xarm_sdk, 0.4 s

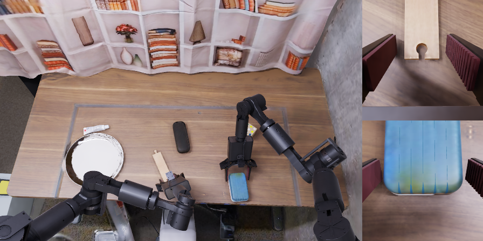R 368 -267 25, -50 -4 -87, -9 100 0, 86. L 366 34 20, 45 21 -87, 42 -91 0, 56. Camera -41 -15 1340, 47 0 -88, 1 -100 1
right.set_servo_cartesian([368.2, -266.6, 24.9, 179.9, -29.9, -175.1])
right.set_gripper_position(850)
left.set_servo_cartesian([365.7, 34.4, 20.5, 179.9, -29.9, 24.9])
left.set_gripper_position(559)

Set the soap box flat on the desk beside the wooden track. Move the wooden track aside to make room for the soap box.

right.set_servo_cartesian([367.6, -267.2, 23.9, 179.9, -30.1, -175.2])
right.set_gripper_position(638)
left.set_servo_cartesian([366.4, 35.5, 20.6, 180.0, -29.9, 24.8])
left.set_gripper_position(349)
